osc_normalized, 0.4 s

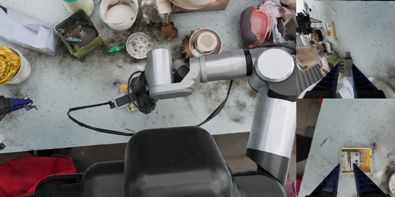R 275 44 80, -11 33 -94, 95 32 1, 34. L 279 393 160, 17 -71 -68, -19 65 -73, 30. Camera 136 12 1024, 15 -1 -99, -7 -100 0

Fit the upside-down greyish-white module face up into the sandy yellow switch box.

[0.000, 0.000, 0.000, 0.000, 0.000, 0.000, 0.36, -0.120, -0.232, -0.001, -0.333, -0.612, -0.238, 1.00]
